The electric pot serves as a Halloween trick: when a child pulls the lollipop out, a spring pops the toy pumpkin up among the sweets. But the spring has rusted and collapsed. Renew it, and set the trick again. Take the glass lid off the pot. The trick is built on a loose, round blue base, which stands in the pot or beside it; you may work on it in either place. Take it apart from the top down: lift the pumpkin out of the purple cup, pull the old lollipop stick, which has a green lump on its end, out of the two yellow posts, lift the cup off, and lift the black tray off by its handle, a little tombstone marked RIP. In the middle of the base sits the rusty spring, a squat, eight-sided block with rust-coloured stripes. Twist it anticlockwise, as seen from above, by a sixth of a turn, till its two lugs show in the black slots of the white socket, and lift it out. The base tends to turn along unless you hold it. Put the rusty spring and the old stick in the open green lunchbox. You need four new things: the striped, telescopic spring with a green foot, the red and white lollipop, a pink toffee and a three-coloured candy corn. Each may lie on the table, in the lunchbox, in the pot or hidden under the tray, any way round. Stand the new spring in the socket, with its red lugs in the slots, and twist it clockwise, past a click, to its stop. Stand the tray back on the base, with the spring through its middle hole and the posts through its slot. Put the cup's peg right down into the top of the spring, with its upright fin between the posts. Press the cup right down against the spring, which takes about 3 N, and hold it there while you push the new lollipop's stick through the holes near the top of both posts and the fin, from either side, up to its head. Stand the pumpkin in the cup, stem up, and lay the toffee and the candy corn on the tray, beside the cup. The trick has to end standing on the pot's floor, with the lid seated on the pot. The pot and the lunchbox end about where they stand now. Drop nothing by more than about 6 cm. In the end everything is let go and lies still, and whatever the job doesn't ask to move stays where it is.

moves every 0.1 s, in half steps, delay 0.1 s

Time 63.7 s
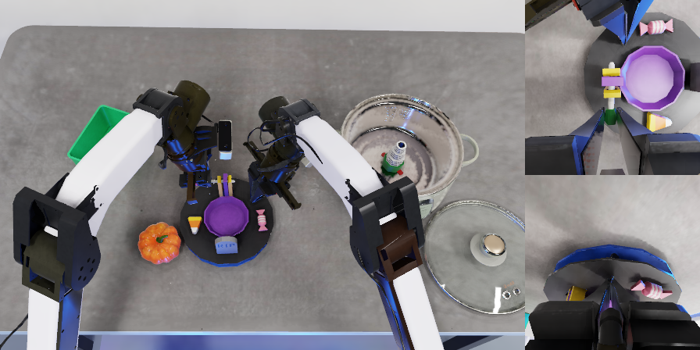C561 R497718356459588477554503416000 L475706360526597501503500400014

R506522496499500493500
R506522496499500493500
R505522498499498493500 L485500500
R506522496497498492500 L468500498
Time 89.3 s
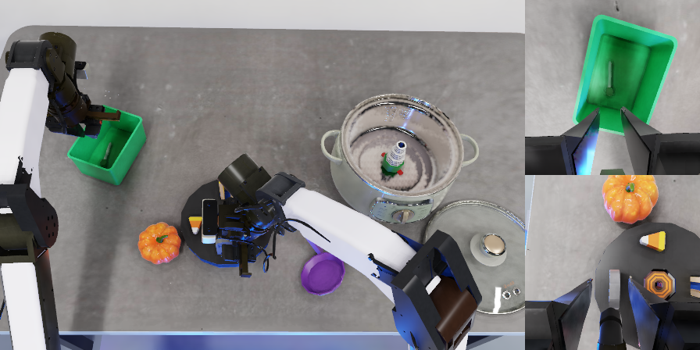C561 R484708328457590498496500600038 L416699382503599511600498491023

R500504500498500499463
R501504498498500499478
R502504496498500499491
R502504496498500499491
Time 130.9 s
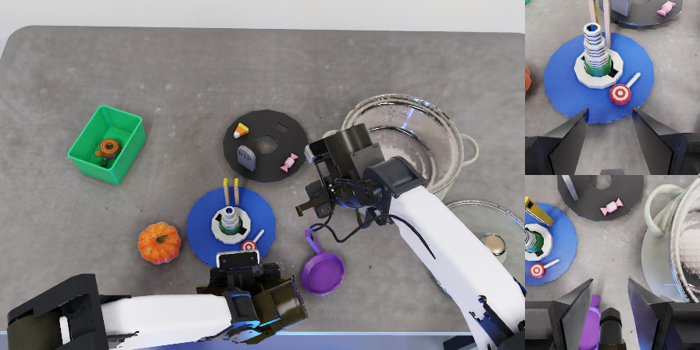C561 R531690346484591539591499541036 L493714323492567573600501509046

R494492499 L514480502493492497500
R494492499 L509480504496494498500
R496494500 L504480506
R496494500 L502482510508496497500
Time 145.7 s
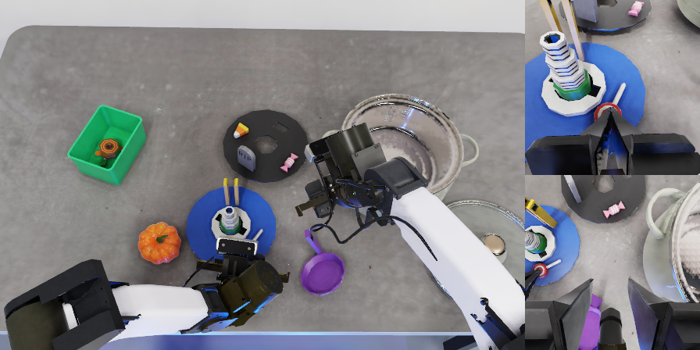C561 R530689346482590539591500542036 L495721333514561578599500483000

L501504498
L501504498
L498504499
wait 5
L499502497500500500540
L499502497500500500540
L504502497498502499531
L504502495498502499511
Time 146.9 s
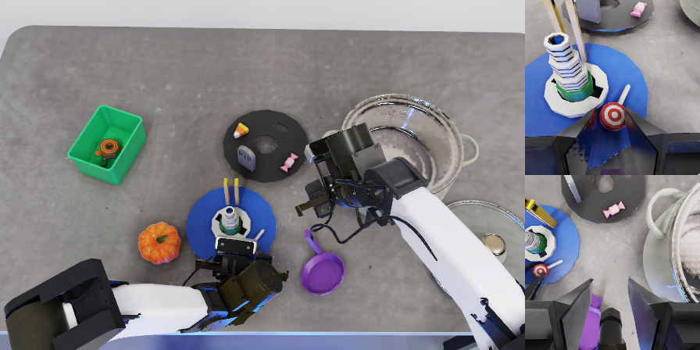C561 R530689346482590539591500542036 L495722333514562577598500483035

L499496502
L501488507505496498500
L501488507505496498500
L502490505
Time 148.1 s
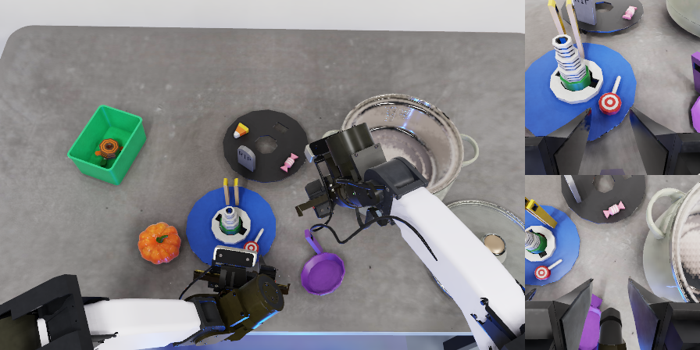C561 R530689346482590539591500542036 L495715325515561577598499482041

L488486474
L491498491
L492504498
L494502499
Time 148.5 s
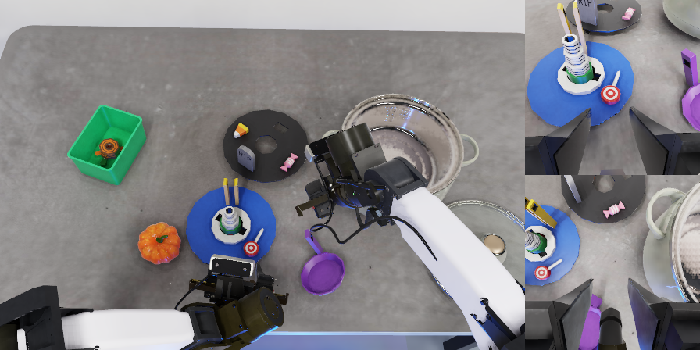C561 R530689346482590539591500542036 L494712321514562577598499482041

L496502500
L496502500
L496502500
hold
hold
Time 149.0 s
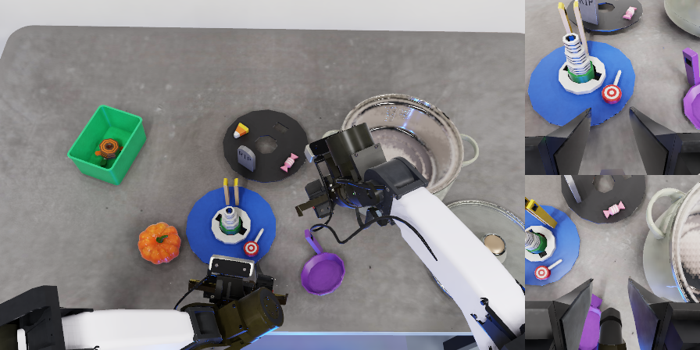C561 R530689346482590539591500542036 L494712321514562577598500482041

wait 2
L504514520500494500500
L509526533500488500500
L512520527501490498500
L511514523502494496500
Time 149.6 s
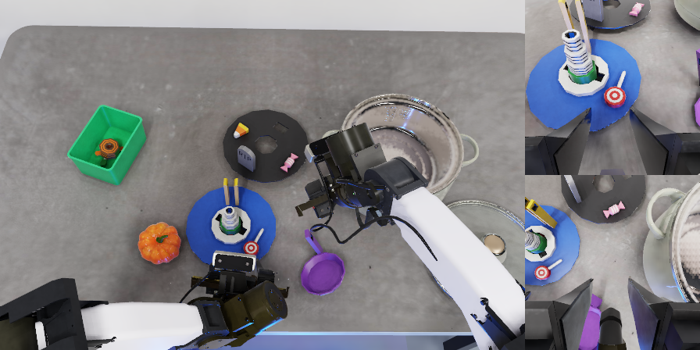C561 R530689346482590539591500542036 L494716324510562578599501487041

L511514525502494496500
L510516527
L508510515
L508508512
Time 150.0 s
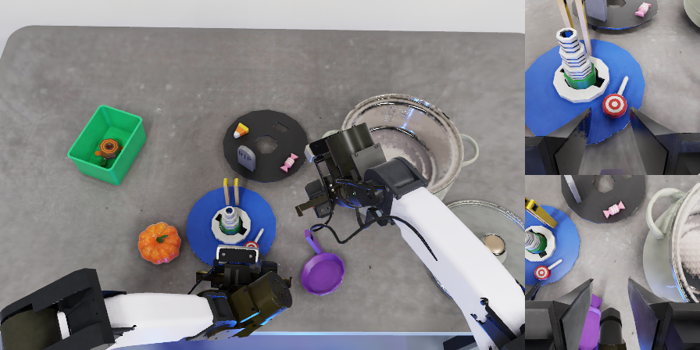C561 R530689346482590539591500542036 L495718328507562578600500491041

L508510511
L508510512
L510510511
L508510511
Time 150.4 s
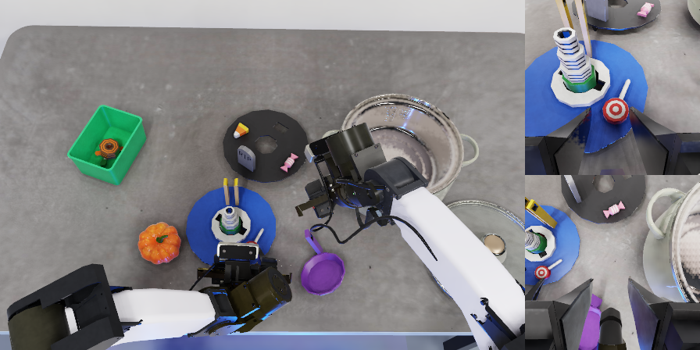C561 R530689346482590539591500542036 L495720331507561579600500492041

L509510509
L509510509
L509506504
L508504502
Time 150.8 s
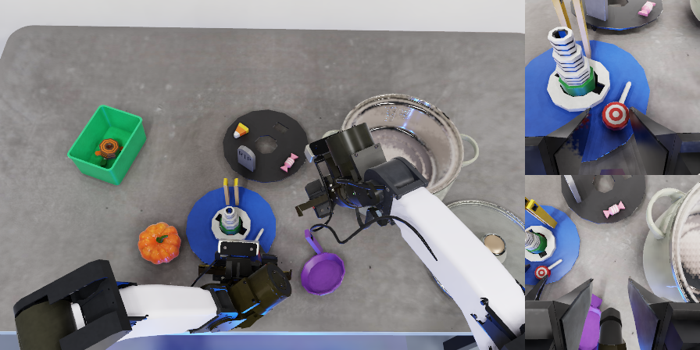C561 R530689346482590539591500542036 L495721332507561579600500492041

L507504499498502499460
L507504499498502499460
L505504498498502499474
L505504498497502501494
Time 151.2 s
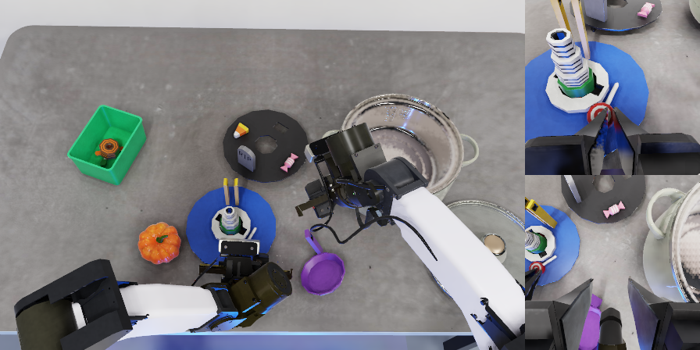C561 R530689346482590539591500542036 L495721333507561579600500492003

L505504498
L504504497
hold
hold
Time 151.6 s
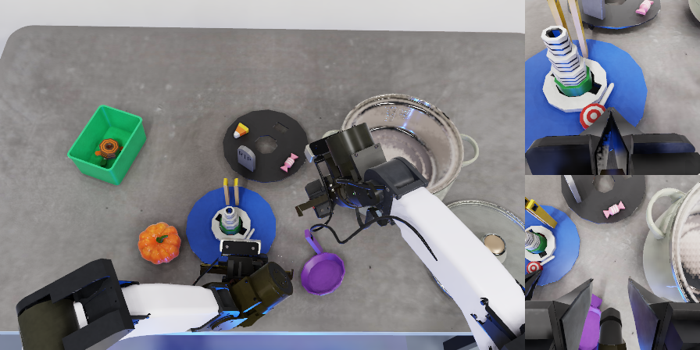C561 R530689346482590539591500542036 L496722332507562578600500491000

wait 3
L500500500500500500540
L500500500501500498540
L497500501500500500531
L499500502500500500511
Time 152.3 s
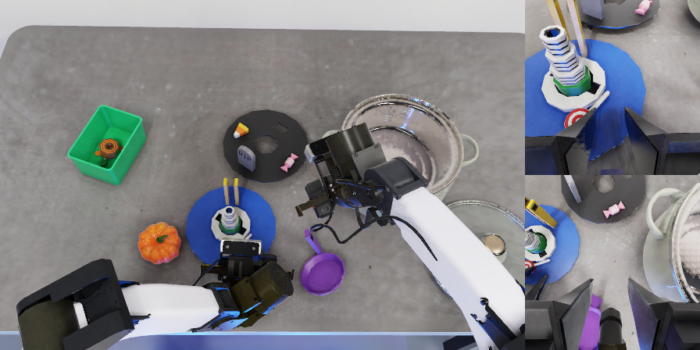C561 R530689346482590539591500542036 L496722332508562578600500491035

hold
hold
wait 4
L497488483
L495476467
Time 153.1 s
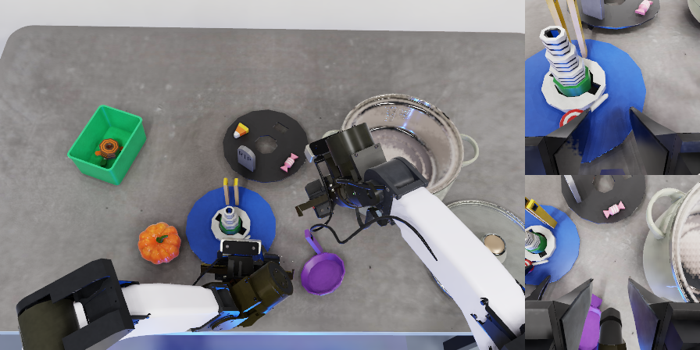C561 R530689346482590539591500542036 L496721332508562578600500490041

L497466459
L496464461
L493464459
L493464459
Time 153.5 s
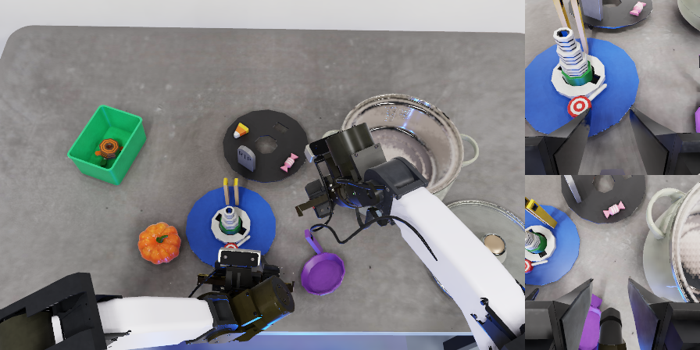C561 R530689346482590539591500542036 L495716325508563577599500489041

L494476475
L496488494
L499492502
L501490503
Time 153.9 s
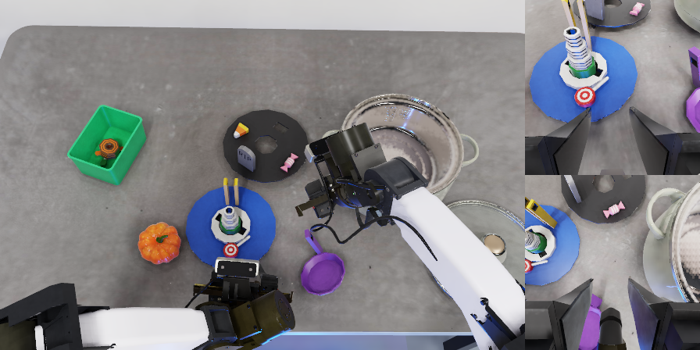C561 R530689346482590539591500542036 L494714320507563577599501489041

L501490503
L501492503
L502494501
L503496499
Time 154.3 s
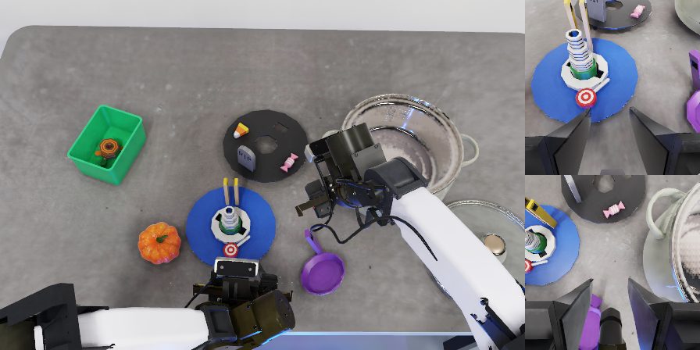C561 R530689346482590539591500542036 L494713321507562578600501490041

L503496499
hold
hold
hold
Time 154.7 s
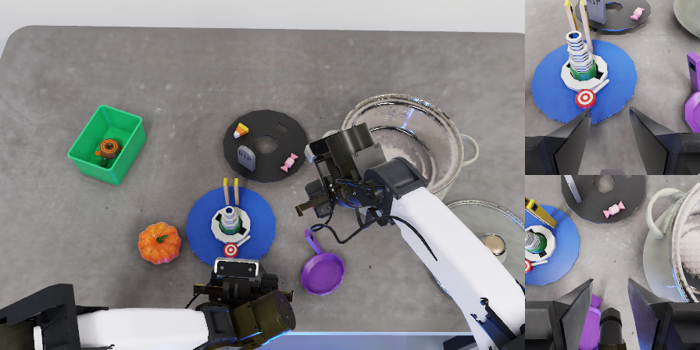C561 R530689346482590539591500542036 L494712320507562578600500491041

hold
L482500501500514500500
L464500501500528500500
L462500502500534500500
L473500501500534500500
L480500500500530500500
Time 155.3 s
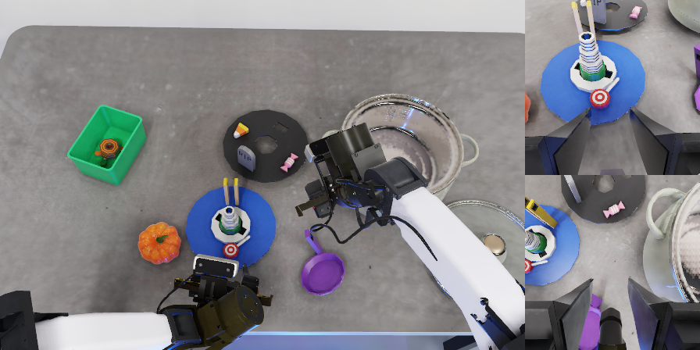C561 R530689346482590539591500542036 L487712321518562577597500477041

L491500500500520500500
L494500499500516500500
L492502498498516499500
L489502499498516499500
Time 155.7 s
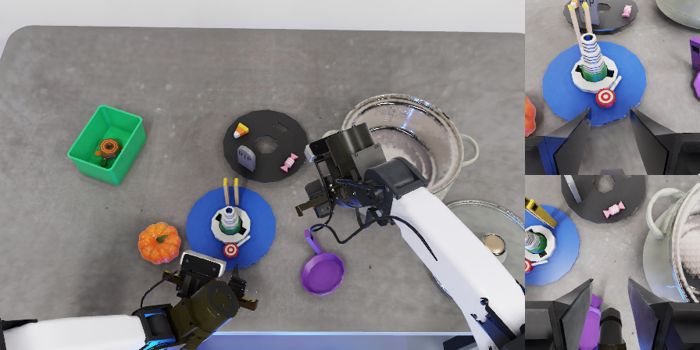C561 R530689346482590539591500542036 L484712321527561574594500466041

L490502498500516500500
L490502498500516500500
L490500498500516500500
L496500498498512499500
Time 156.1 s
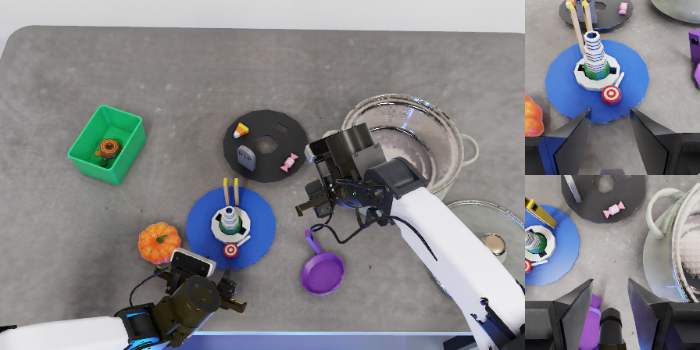C561 R530689346482590539591500542036 L481712321532562572591500459041

L503500499498508499500
L503502499
hold
L504502497
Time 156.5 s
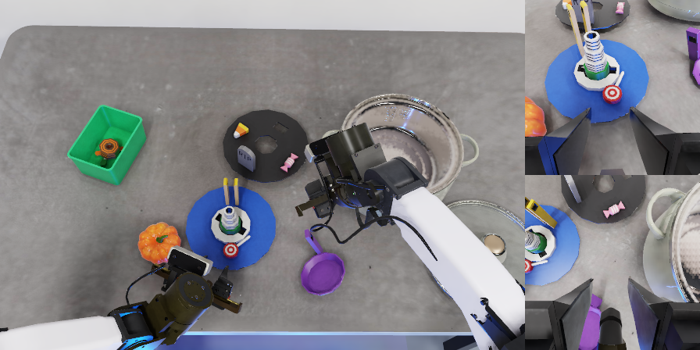C561 R530689346482590539591500542036 L480712321534562571590500456041

L504502497
hold
hold
hold
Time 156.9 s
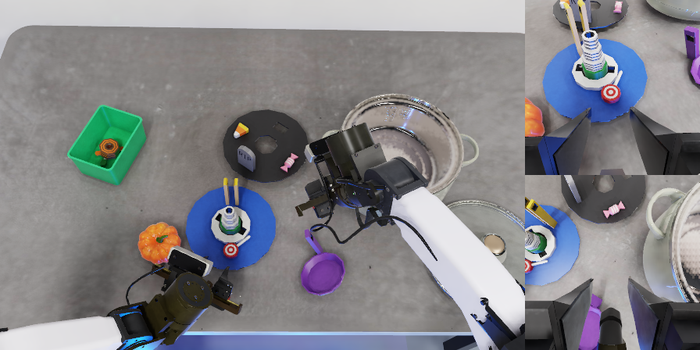C561 R530689346482590539591500542036 L481712320536562570589499455041

hold
L508514517
L513526533
L514520526
L518512524
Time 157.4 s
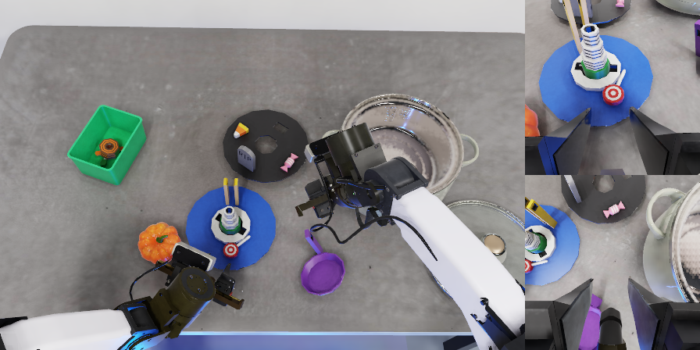C561 R530689346482590539591500542036 L481716324535563569589500455041

L515514525
L513514524
L511506514
L510504511
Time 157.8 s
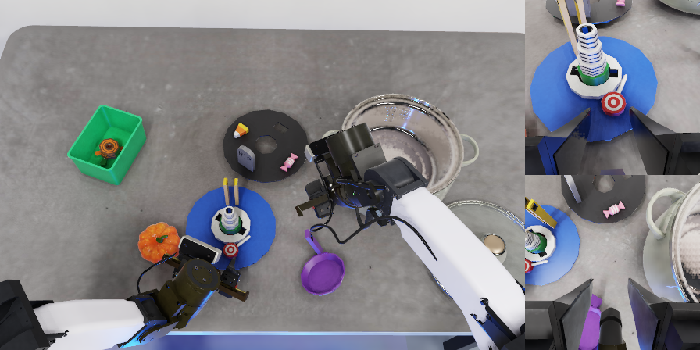C561 R530689346482590539591500542036 L483719328535563570589499455041

L508508511
L508510512
L508508512
L508506512
